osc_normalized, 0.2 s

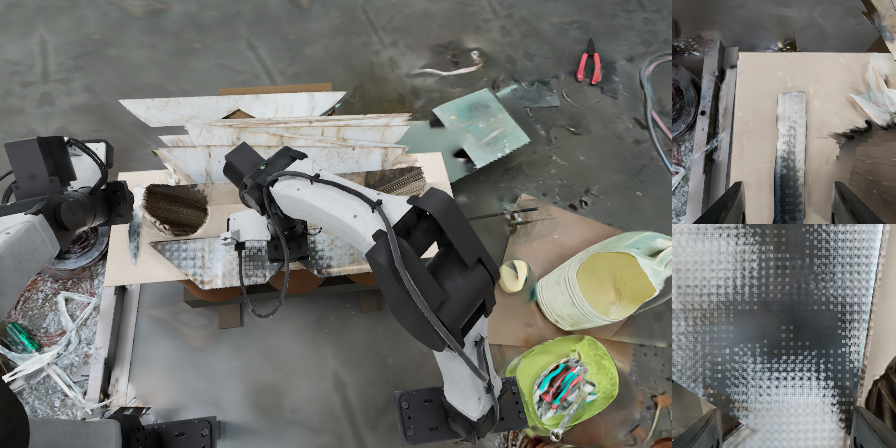R 311 7 25, 0 0 -100, 100 -1 0, 59. L 403 295 79, 56 0 -83, 1 -100 0, 39. Camera 50 -9 724, 38 -10 -92, -12 -99 6

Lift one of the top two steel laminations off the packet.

[0.001, -0.003, 0.002, 0.000, 0.000, 0.000, -0.19, 0.000, 0.000, 0.000, 0.000, 0.000, 0.000, 0.19]
